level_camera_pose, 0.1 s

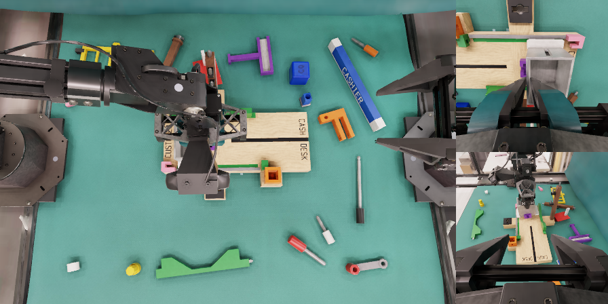R 226 426 147, -93 37 8, 8 -1 100, 62. L -46 572 154, 0 100 -1, -100 0 -2, 4. Camera 673, 0 98 22, 100 0 0
R557606287407537508508499600062 L489643289500600499400500498004

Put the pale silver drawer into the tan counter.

R557607287407537508508499600062 L488643289501600494400501499000
